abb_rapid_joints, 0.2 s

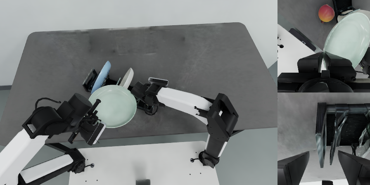R joints 50 106 76 -52 30 72, 295 -70 78, 46 -21 -86, 40 92 -1, 54. L joints -48 55 74 -87 -3 85, 128 186 235, 30 -25 -92, 70 -60 39, 4. Camera -87 28 859, 47 -2 -88, -4 -100 0
T_ROB_R: MoveAbsJ [50.3,106.0,76.0,-51.7,29.7,72.2], vmax, fine, tool0;
T_ROB_R: g_MoveTo 53.6;
T_ROB_L: MoveAbsJ [-47.9,54.5,73.8,-86.5,-3.5,84.5], vmax, fine, tool0;
T_ROB_L: g_MoveTo 4.3;

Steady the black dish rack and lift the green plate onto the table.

T_ROB_R: MoveAbsJ [49.4,106.9,75.3,-49.4,29.0,70.9], vmax, fine, tool0;
T_ROB_R: g_MoveTo 13.7;
T_ROB_L: g_MoveTo 0.0;
